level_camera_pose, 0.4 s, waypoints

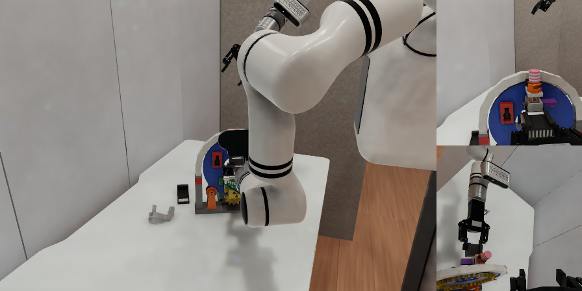R 39 146 861, -56 61 -56, -78 -62 11, 48. L 48 347 742, -7 26 96, 100 -1 8, 40. Camera 515, 0 37 93, 100 0 0
R510536465444561444422438511048 L512587435493526596600499508040

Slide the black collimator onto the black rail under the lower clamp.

R510536465444561444422438510048 L513587436493526596600500507000
